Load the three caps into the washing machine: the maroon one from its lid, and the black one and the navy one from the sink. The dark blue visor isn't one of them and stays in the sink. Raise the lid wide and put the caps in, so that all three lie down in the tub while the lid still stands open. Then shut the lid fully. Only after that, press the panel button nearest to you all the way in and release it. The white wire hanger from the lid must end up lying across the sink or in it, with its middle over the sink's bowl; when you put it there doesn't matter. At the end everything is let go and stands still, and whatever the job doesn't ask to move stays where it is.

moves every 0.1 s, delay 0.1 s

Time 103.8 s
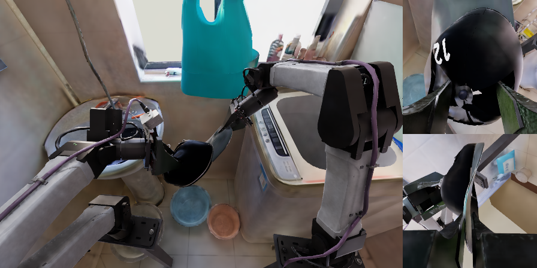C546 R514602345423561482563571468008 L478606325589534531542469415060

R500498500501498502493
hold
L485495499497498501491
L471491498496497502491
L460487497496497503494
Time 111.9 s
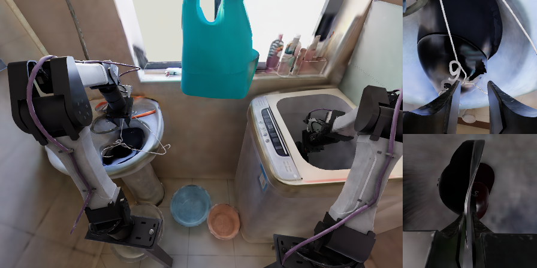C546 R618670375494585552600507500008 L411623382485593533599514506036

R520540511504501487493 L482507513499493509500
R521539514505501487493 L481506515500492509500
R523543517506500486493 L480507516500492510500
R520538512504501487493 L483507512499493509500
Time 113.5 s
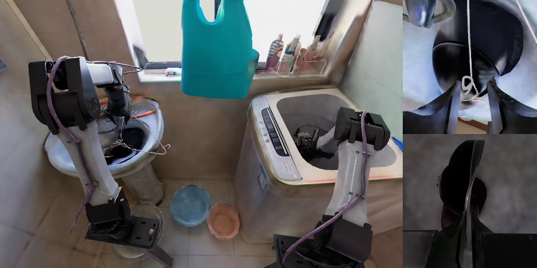C546 R622696381497582558600499506008 L404626389470591528595525518036

R512517494500503492493 L490504504499497505500
R513516494500503492493 L491504504499497505500
R513516494499503492494 L491504504499498505500
R512514495499503493493 L492504502499498504500
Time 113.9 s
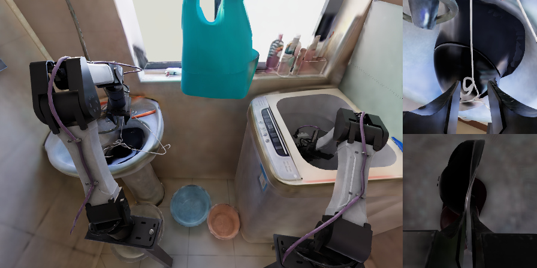C546 R622698381497581558600498507008 L403627389468591528594527519036

R510509496499503494493 L495502502499499503500
R510504496499503494493 L497500503
R509502497498503495493 L498499502
R508501497498503495493
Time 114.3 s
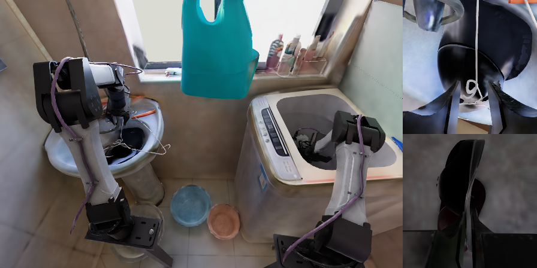C546 R623700381500581559600496506008 L402627390465590526593530520036

R505501497499502497494
R503501498
R501501498
hold
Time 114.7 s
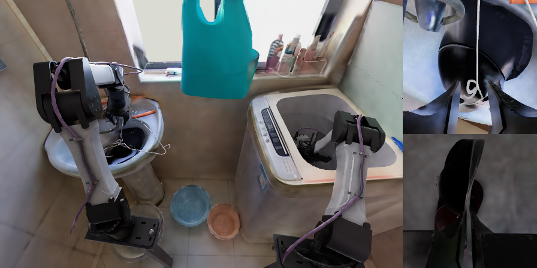C546 R625700380504581558600492504007 L402627390465590526593530520036

R498501499
R498500499
R498500499
R498500499
hold
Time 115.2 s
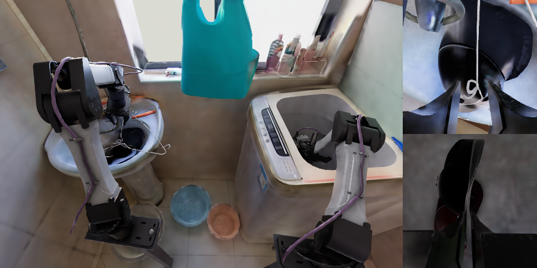C546 R625700380504581558600492504007 L402627390465590526593530520036

hold
R499500499499500501540 L497514503501501500500
R499500499499500501540 L494529507
R498500500500499501540 L492537507500502500500
R496500500500499502515 L492535503
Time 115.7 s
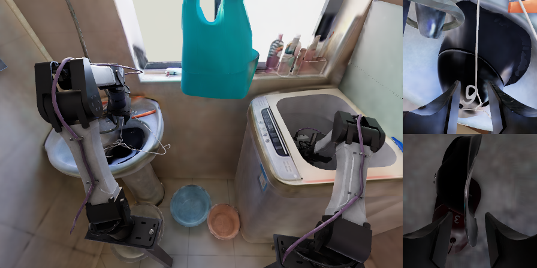C546 R626700380506582558599490504047 L401630392464589529593530521036

R495500500500499503511 L493526501
R496500500 L493516502
R497500500 L492514501
R495485498 L493514498
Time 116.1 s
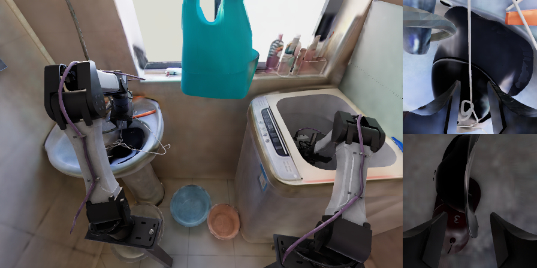C546 R626700380506582557599490504060 L401636394464589529593531520036

R493470496499500503500 L494512495
R492455496499500503500 L494510494
R499450508503500501500 L495508493
R503439517506500501500 L495508493498500499463
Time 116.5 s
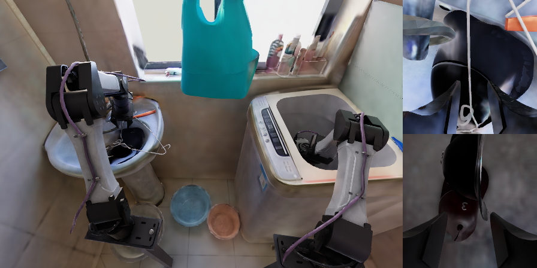C546 R622699374503585552600494505060 L400638395464588530593531520036

R500439514505500502500 L495508493498500499463
R493440504502500504500 L496507493498500499482
R491438502501501505500 L498506494
R492437500501501506500 L498506494
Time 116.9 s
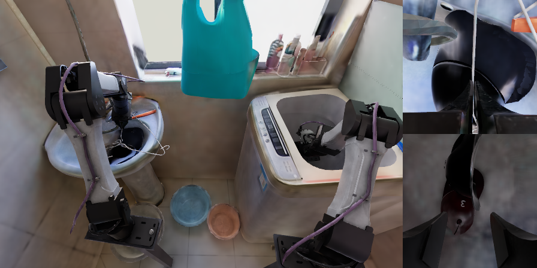C546 R623685375503584554600494505060 L399638395464588530593531520002

R492438499501501506500 L498505494
R491439495501501507500 L499504495497501500498
R490441492501501507500 L499503494497501500498
R489441490501501507500 L499490491497501500498
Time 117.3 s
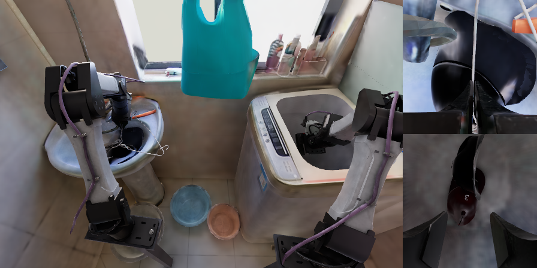C546 R621670375500584554600497505060 L399639395465589531593530520002

R489441489501501507500 L499478488497501500498
R490441488502502507500 L498467478497503499498
R491441487502502507500 L497456468497506498498
R491447487502502507500 L491455455496508497498
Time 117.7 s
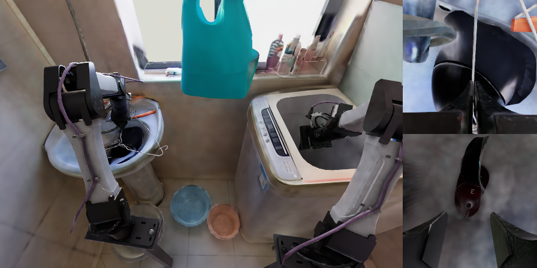C546 R619655372497584554600500505060 L399638394467589532594528518002

R491452487502502506500 L484458444494510498498
R490456487501502506500 L482470437491511497498
R490458486501502506500 L480481438491510497498
R491457488502502506500 L482478461499512496498
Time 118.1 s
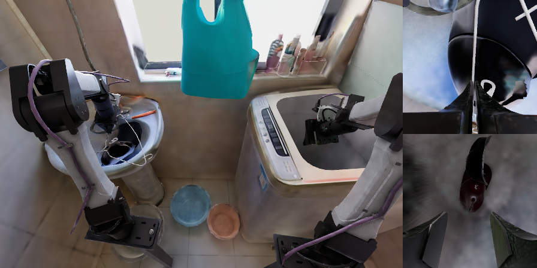C546 R617644368495584554600503505060 L392631377472592527596526510002

R491456488503502506500 L481472476505512497498
R491455488503502505500 L476471486509512499498
R490455488503502505500 L471474491509511500498
R490455487503502505500 L469477494509511500498
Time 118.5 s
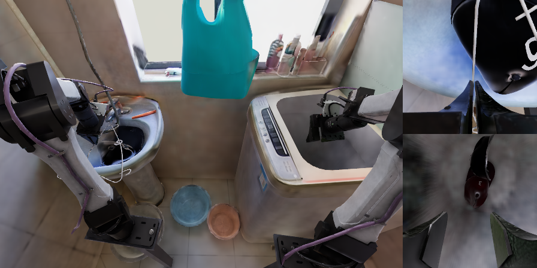C546 R616636365493584554600506504060 L382631364478594525597522501002

R490455487503502505500 L465478505510510502498
R490455487504502505500 L462478514511510503498
R490454488504502505500 L459478523512510504498
R490453488504502505500 L456479535513510505498
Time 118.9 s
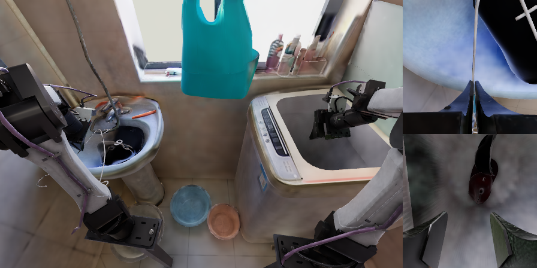C546 R614627361491583554600509503060 L371631358481594527598521495002

R491453488504502504500 L456481541512510506498
R491451489505502504500 L458481545512510506498
R491449490506502503500 L462482551512510507498
R491448490507502503500 L465482554512509507498
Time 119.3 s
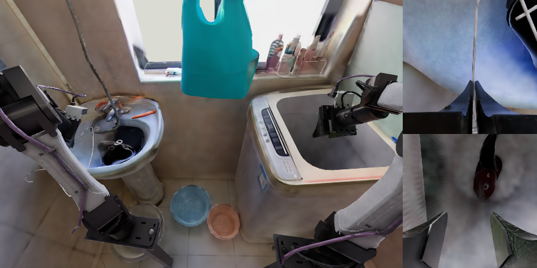C546 R612619357489583554599511503060 L358632364482593533596523488002

R491449489507502504500 L467482555512509506498
R490450488506502504500 L473487556511508506498
R490452488506502504500 L480490553510507505498
R489455489506502503500 L487493547509505504498
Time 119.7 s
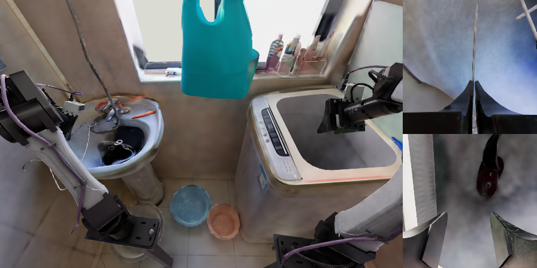C546 R610610353488582556599513502060 L348634376481590538594528482002

R490460491506502503500 L491491542509504503498
R491462492505502503500 L495489539509503503498
R493464493505502503500 L498486539509503503498
R493465493506502502500 L500485538509503503498
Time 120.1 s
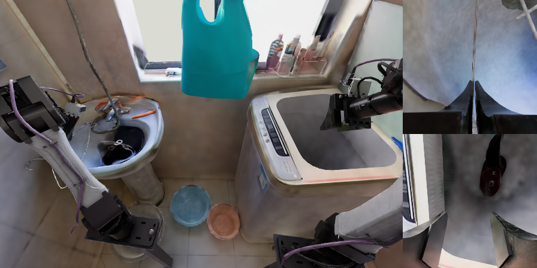C546 R608604351487581557599515501060 L344639380481591538594528480002

R493466493506501502500 L501485538509503503498
R493467494506501501500 L501484536509502503498
R494468496506501502500 L500484536509502503498
R494469496506501501500 L500484536509502504498
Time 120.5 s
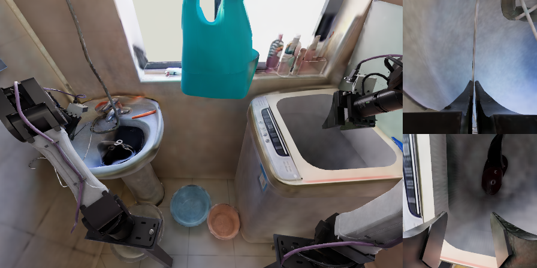C546 R607601349487581557599516501060 L344641382482591538594527479002

R494468496506501501500 L499484536509502504498
R494470496506501501500 L500482534509502504498
R495472498506501501500 L500481533509502504498
R496475499506501501500 L500480533509502504498
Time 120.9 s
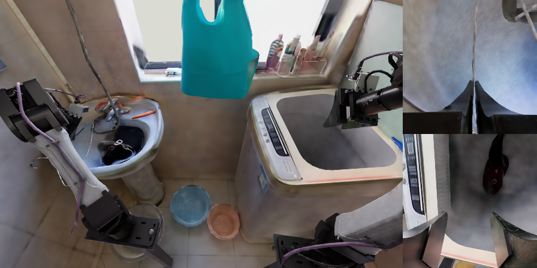C546 R607599348486581557599516501060 L344643383482591538594527479002

R496477499506501501500 L500480533509502504498
R497477500506501500500 L500480533509502504498
R497477500506501500500 L501481528509502504498
R497479500506501500500 L499484521508501503498
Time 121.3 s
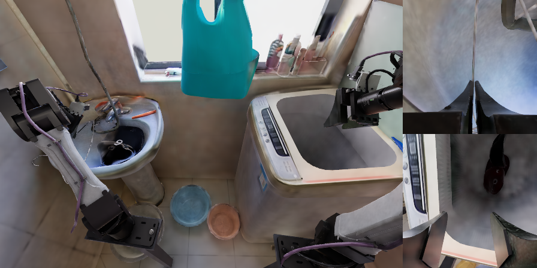C546 R606597347486580558599517501060 L344641387481590540593529479002

R498486500504501500500 L497488512506500502498
R498495500 L497489510505500502498
L497489510505500502498
R500503501 L497489510505500502498
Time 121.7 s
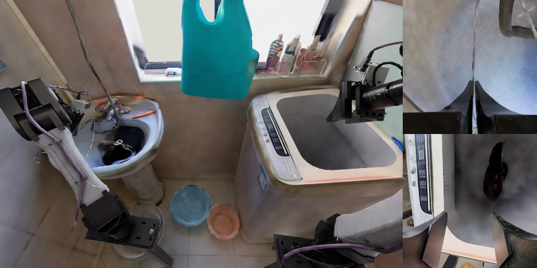C546 R606592347487577562599516500060 L345641389481589541593530479002

R500503501 L497490509505500502498
R500503501 L497491508504501502498
R500503501 L498491507503501501498
R501502501 L498491507503501502498
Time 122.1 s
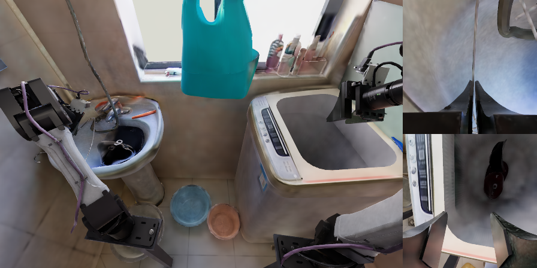C546 R606592347487577562599517500060 L345640390481588542593530480002

R501502501 L498492506503501502498
R501502501 L498494503
R501502501 L498494503
R501502501 L498494503
R501502500 L498494503
R501502500 L498495503
R501502500 L498495503
R501502501 L498495503
R501502501 L498495503
R501502500 L498495502
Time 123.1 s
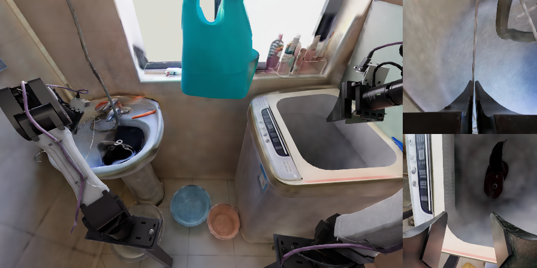C546 R606592347487577562599517500060 L345639391481588544593530480002

L498497501
L500504489495500499498
L501512479492498497498
L501514478491498496498
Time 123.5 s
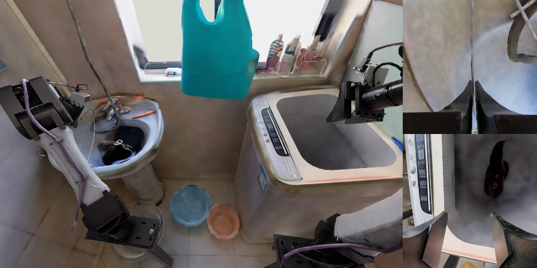C546 R606592347486578562599517500060 L344635397478582552591536481002

L503514479491499496498
L500500500500500500498
L500500500
hold
